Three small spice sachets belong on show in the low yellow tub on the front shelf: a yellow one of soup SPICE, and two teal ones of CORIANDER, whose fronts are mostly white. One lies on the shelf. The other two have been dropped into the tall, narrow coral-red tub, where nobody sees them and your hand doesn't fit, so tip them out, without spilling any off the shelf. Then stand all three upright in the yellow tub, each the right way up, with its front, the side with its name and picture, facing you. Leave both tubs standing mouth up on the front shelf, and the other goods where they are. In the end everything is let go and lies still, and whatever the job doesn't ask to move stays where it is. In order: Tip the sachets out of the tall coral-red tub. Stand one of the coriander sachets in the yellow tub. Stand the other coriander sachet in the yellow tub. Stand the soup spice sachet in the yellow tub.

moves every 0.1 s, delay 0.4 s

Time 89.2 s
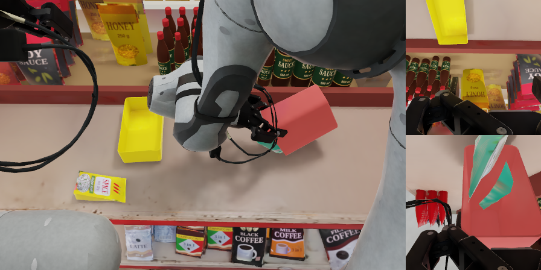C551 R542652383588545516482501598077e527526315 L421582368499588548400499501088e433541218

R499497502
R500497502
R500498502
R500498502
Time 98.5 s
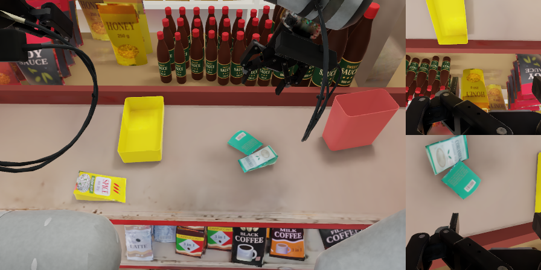C551 R522635392466594493406466501088e553513294 L421582368499588548400499501088e433541218

R493535501505488495500
R494534501504488494500
R494531501504488495500
R496519501502493497500
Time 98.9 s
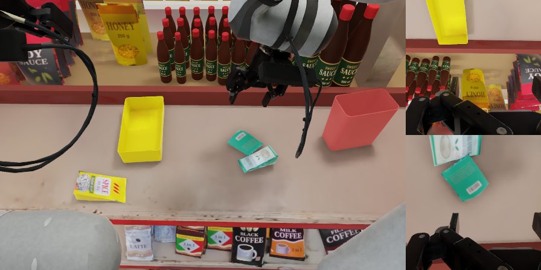C551 R517649391475597495405474481088e549515301 L421582368499588548400499501088e433541218

R498514501502492496500
R498513501503489495500
R497516501503487494500
R498515501503487494500
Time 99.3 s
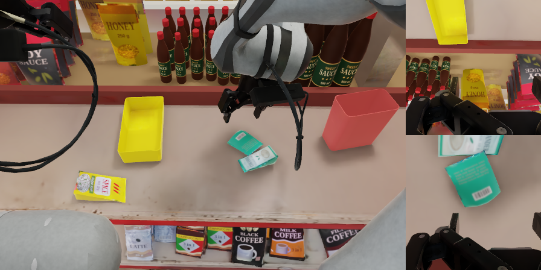C551 R515661391481598496408481467088e545518308 L421582368499588548400499501088e433541218

R500506502502493496500
R499505501501494497500
R500507501501492496500
R500509501502492495500
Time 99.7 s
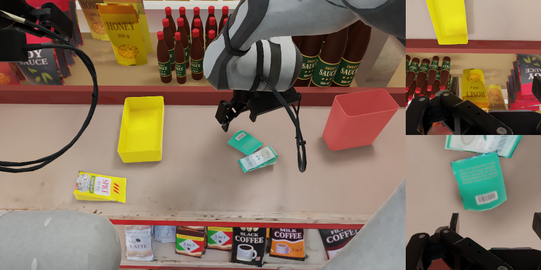C551 R514667391490599497415490449088e542520312 L421582368499588548400499501088e433541218

R499508502502493496500
R500507501501492496500
R501508501501492496500
R501506502501495497500
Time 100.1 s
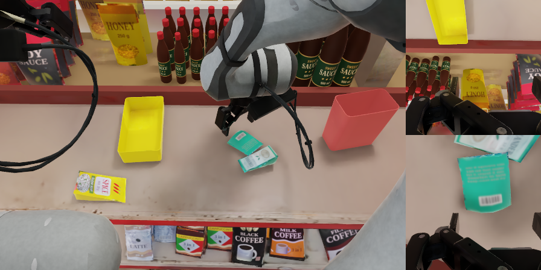C551 R514670391495600499420495440088e541522314 L421582368499588548400499501088e433541218

R500503501
hold
hold
hold
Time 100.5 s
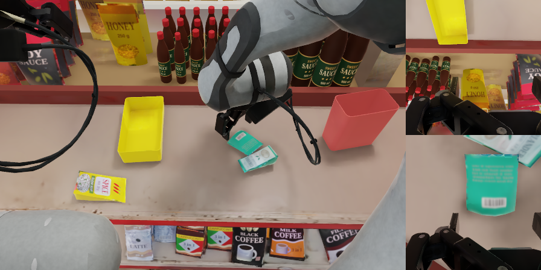C551 R514673391500600500426500432088e539523315 L421582368499588548400499501088e433541218

R500505501
R499511501
R499515502
R499513501
R499506501
R499505501
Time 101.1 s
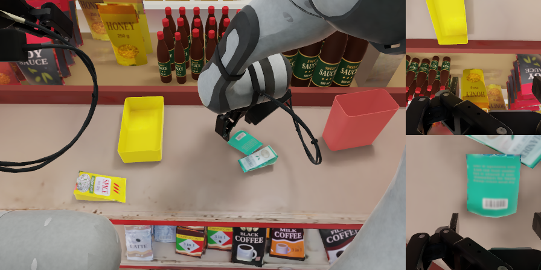C551 R514674391500600500426500432088e538523316 L421582368499588548400499501088e433541218

R499507501
R499509500
R499506501
R499505501
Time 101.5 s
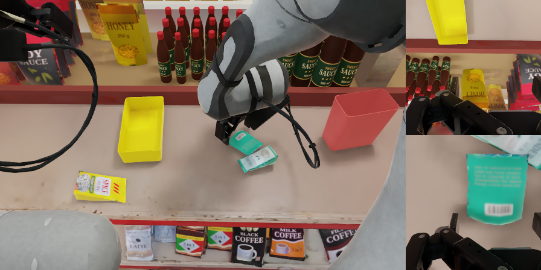C551 R514678392501600500426501432088e537526319 L421582368499588548400499501088e433541218

R499506501
R499507500
R499503500
hold
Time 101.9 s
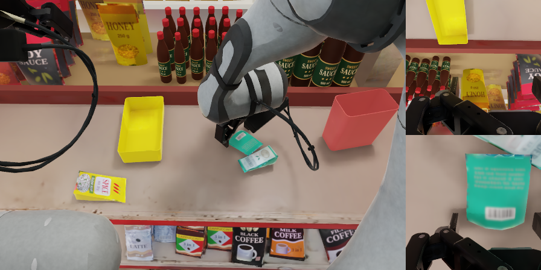C551 R514680392501600500426501432088e536527321 L421582368499588548400499501088e433541218

hold
hold
hold
R500500500500499500460 L506504500499498497463
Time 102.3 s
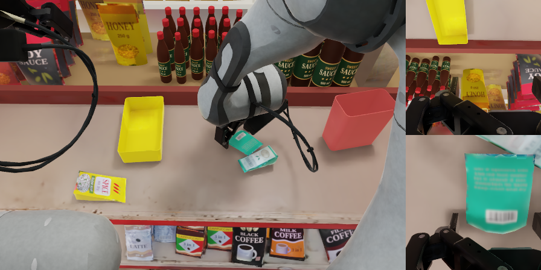C551 R514682392501600500426501432088e536528322 L421582368499588548400499501088e433541218

R500500500500499500460 L512507500498497493463
R500500500500500500460 L517509500498497492466
R500500500499500500460 L516508500498496492476
R500489500498502501460 L515508500498496492486
R499477500498504502460 L515508500498496493500
R496471498496510504490 L515508501498496493500
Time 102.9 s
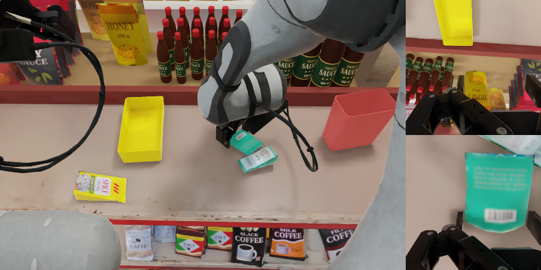C551 R514682392500600500427500432077e536527322 L424584368503589546400505497070e433540218

R492476494493514505490 L516508501497496492500
R489483493491515506490 L515509501497496492500
R487483495491515506490 L515508501497496493500
R486482493491515505490 L515508501498496493500
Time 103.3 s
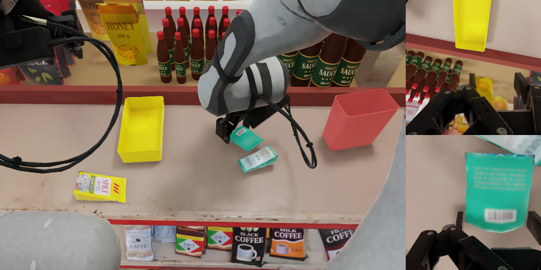C551 R513676392498600498423497436077e538525319 L431588367510589544402516491050e431539219

R486483493491515504490 L515508501497496492500
R485484493491515504490 L515509501497496492500
R485485493490515504490 L515508501497497493500
R485484492490515504490 L515508501497496493500
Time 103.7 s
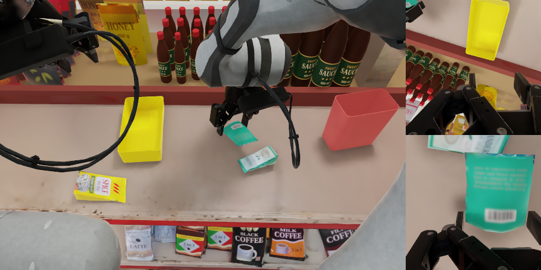C551 R509668389488598487411484457077e541522316 L437591367518590541405526484050e430538220

R485484493489515503490 L515509501496496493500
R485484493489514502490 L515509501496496493500
R485485493489513502490 L515509501497496493500
R484486493489514502490 L515508501497496493500
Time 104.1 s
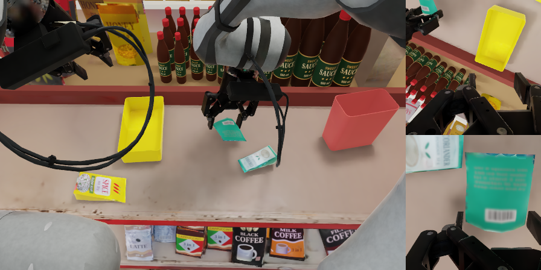C551 R502661385477594476405473485077e542521314 L444595367526589537410537476050e428536223

R485486492488514502490 L514509501496496493500
R485485493487513501490 L514509502496496493500
R484485493487513500490 L514509502496496493500
R484486494487513500490 L515509501496497493500
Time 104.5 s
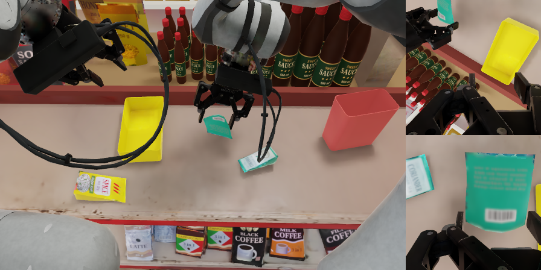C551 R495654382468589466405470511077e543521314 L450599367533588534416544468050e426534225

R484486493487512500490 L514510502495497493500
R485485493486512500490 L514510503495496493500e501490513
R485485494486512499490 L513510503495496494500e502490513
R485485494486511499490 L513510502496496494500
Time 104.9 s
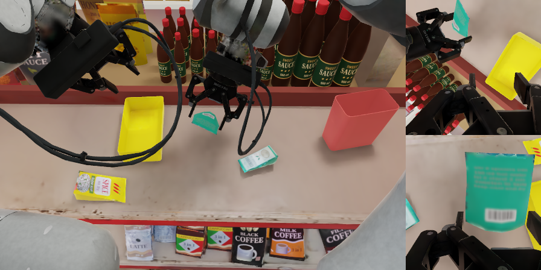C551 R489648378460581457410474535077e543522315 L456603367540586530423550461050e425531229

R485486493485511499490 L512511502495496494500
R487487494485511499490 L513512503495496493500
R489488495485510498490 L511512504495497493500
R490489496485509497490 L510511505495497494500
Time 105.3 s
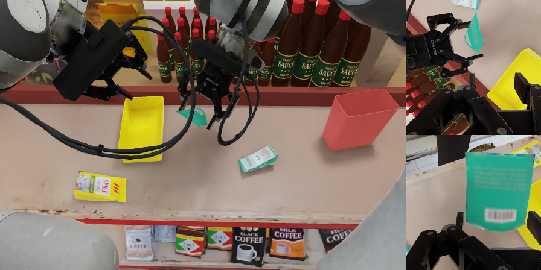C551 R482642375452571449418484555077e543522316 L461607368547584526430553452050e424527234

R491491497484509497490 L509511505495497494500
R492492498484509498490 L509510505497498497500
R493491499484508498490 L507509504
R494491499491505498490 L507507503
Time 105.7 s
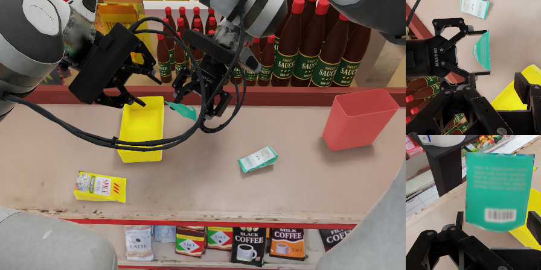C551 R477637372445560442428501569077e542524319 L466612368553582522438556444050e422523240

R495492499 L505507502e506496507
R496493498 L504507502e507496507
R497497499 L503507503
L503506503
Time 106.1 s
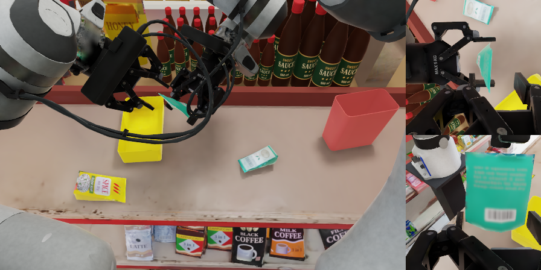C551 R475634371441550437436517575077e542526322 L468616370555581521441555442050e421520246

L505506503
L504504502
L501502501
hold
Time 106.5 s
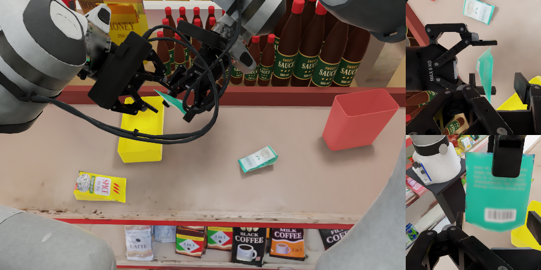C551 R473631371440550437436518575077e542526321 L470619370555581521441555442050e423519248

hold
hold
L500500501501500499460
L500500500501500499460
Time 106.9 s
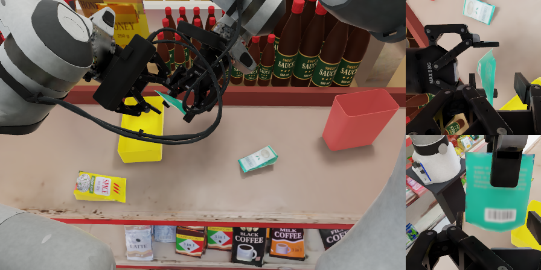C551 R473632371440550437436518575077e542526321 L471620371555581521441555442050e423518250

L500500500500500500460
L501499500500500500463
L500499500500500500473
L500500500500500500483
L499501499500500500493
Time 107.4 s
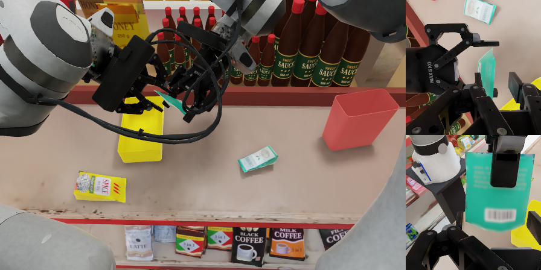C551 R473632371440550437436518575077e542526321 L471620371556580521441556442027e423518250

L500501499500500500493
L500501499500500500493
hold
hold
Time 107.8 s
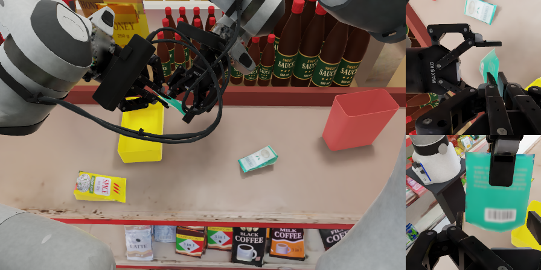C551 R473632371441550437436518575077e542526321 L471619371556580522441556442007e422518250

hold
R501499501499500500514
R501499501499500500511
R510493509499500500511 L492495498497498501493
R517486516500499500505 L484489498495496502493
R526493514500499496500 L481492503492492505493
R527505508501499492500 L485504506489489506493
R526515501502499490500 L488513509488489507493
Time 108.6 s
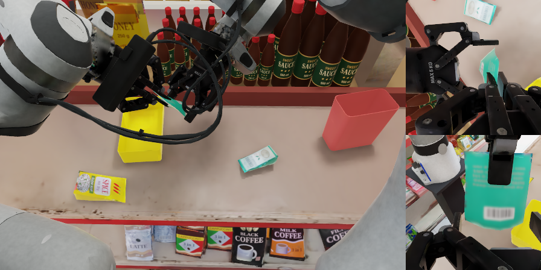C551 R474631372440550437437519575085e542526322 L471620371555581521441556441007e423518250

R526515500502500489500 L487511510489489507493
R527516497502500489500 L487510509489488508493
R526517497503500489500 L489510507490487508493
R525519497503501489500 L489512509490487508493
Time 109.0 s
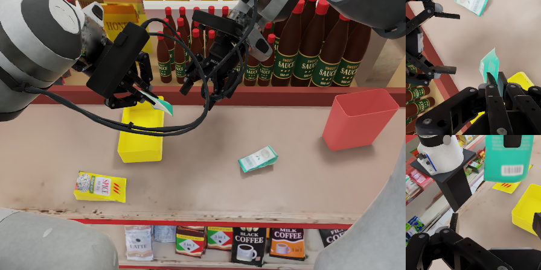C551 R486631378445556438438523575088e545526322 L463621372546587516448541425007e428517251

R525518496503501489500 L488512509491487508493
R526518496503500490500 L489513509491487508493
R525518496503500490500 L490513508492487508493
R524519496503501490500 L491514508492487509493
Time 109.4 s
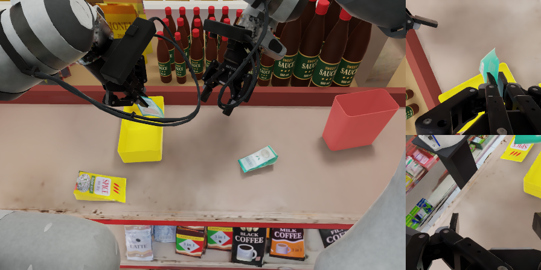C551 R498638378454567441444530577088e545524320 L458625374533594510460524411007e434514260

R525519496503501489500 L491515508493487509493
R526518496503501489500 L492516508493487509493
R525518497504501490500 L493516507494487509493
R525518496504501490500 L495516507494487510493
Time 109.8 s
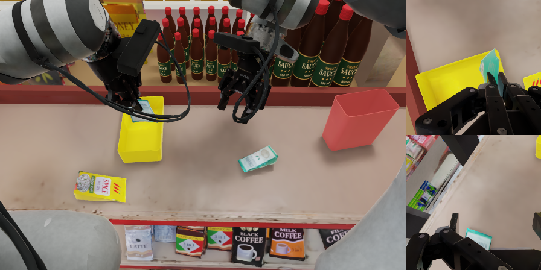C551 R508644377463574444449534579088e546523319 L453631376522597504475510404007e437513268

R525519495504501490500 L496516506495486510493
R524519496504501490500 L496519506497490507493
R524519497504502490500 L496522506499495504493
R520516496505502490500 L498525504
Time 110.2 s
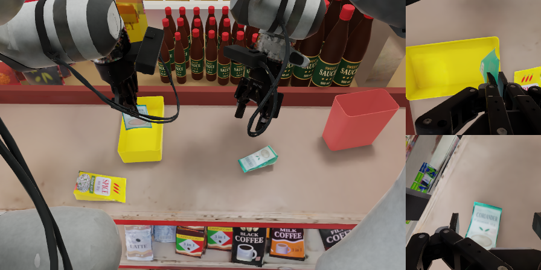C551 R519652377473582449456537582088e546522317 L450638378509600497495497400007e440512278

R514512496505501490500 L500525503
R510509496505501490500 L501524503
R508508497504501491500 L500523503
R505506498503501495500 L501514503
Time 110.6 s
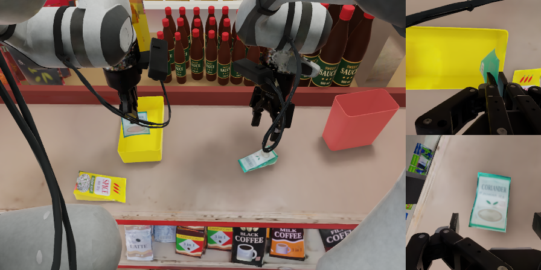C551 R531661377485588456466538586088e547522316 L448648380501600493508493401007e439512289

R504506497503501494500 L501510502
R506508497504502492500 L501509502
R504511495506501490500 L501513502
R501511495506501491500 L501513503
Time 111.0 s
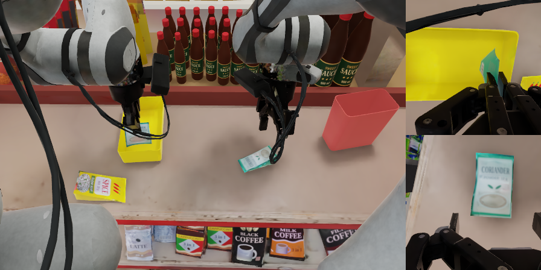C551 R535664376495592461472536589088e546521314 L448657380501600493508493401007e438513297

R500506496503501494500 L501506503
R500502497 L501504502
L501506502
L501509502
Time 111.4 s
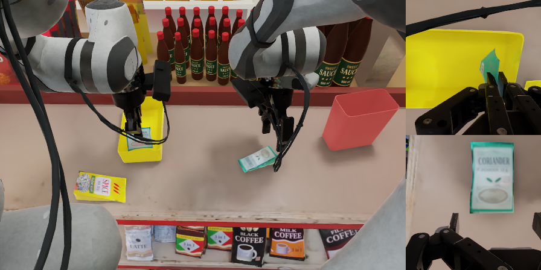C551 R536668375505595468479532592088e545520313 L448661380501600493508493401007e438514300

L501507503
L501505503
L501505502
L501505502
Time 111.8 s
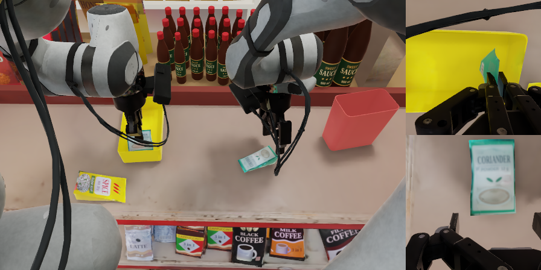C551 R537668375506595468480532593088e544520312 L448664380501600493508493401007e437515303

L501503502
L501500502
L501499502
L501499502
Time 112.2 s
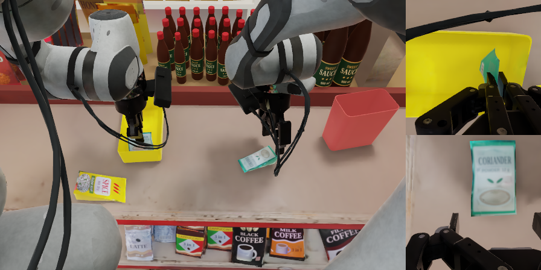C551 R537668375507595468480532592088e544520312 L448666380501600493508493401007e437515305

hold
hold
hold
R500503500 L500500501500500500519
R501507499501500500500 L500500501500500500519
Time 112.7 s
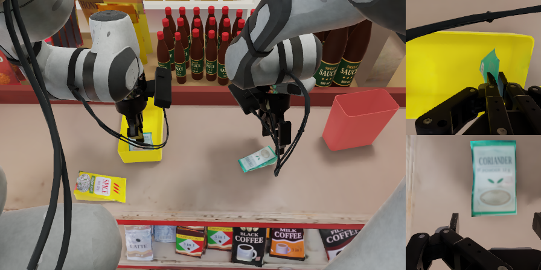C551 R536668374507595468480533592088e544520312 L448666380501600493508493401007e436516305

R501509499502500501500 L500487501500500500518
R501509499 L500475501500500500509
R500508499 L500466501
R500508499501500501500 L501471500
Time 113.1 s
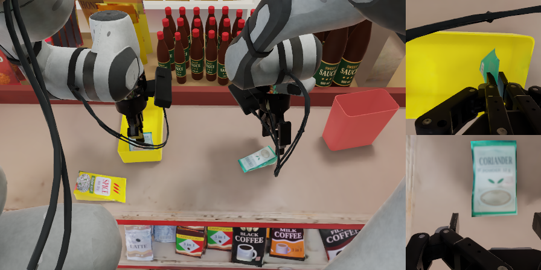C551 R537669374507595468480532592088e544520313 L448665380501600494508494401018e437515304

R500507499 L501482501
R500506498 L501486501
R500505499 L500486500
R500506500 L500486500
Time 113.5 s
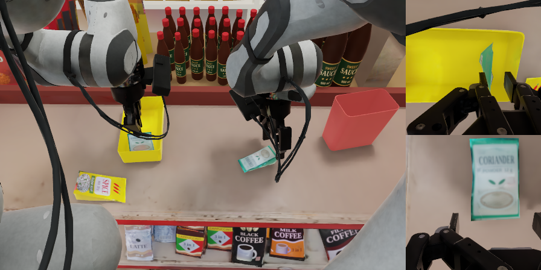C551 R537672374507595470480531593088e544521314 L448655381500600494508494400026e438513297

R500505500 L500490500
R500503500 L501493500
R499503500 L500493500
R499503500 L500493500
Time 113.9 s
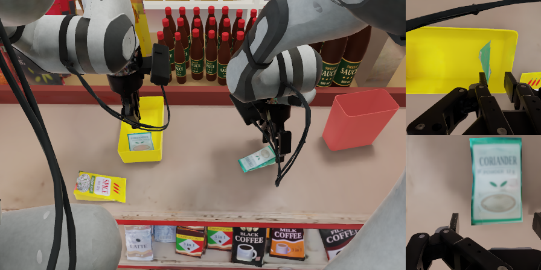C551 R537674373506595471479530593088e543521314 L448649381500600494508494401027e439512292

R500505499 L500496500
R500507499
R500506499
R499503501
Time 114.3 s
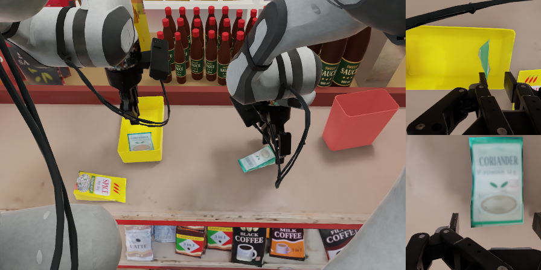C551 R537675373506595471479530593088e543522315 L448646382500600494508494401027e439512289

hold
hold
hold
hold
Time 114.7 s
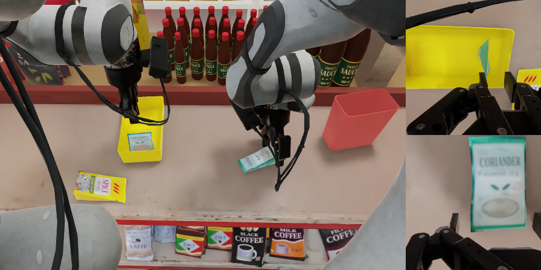C551 R537677372506595471479530593088e543523316 L448645382500600494508494401027e439512289

hold
hold
hold
R501500500500500500460 L509496502499494496524
R501500500500500500460 L517491504499488492524
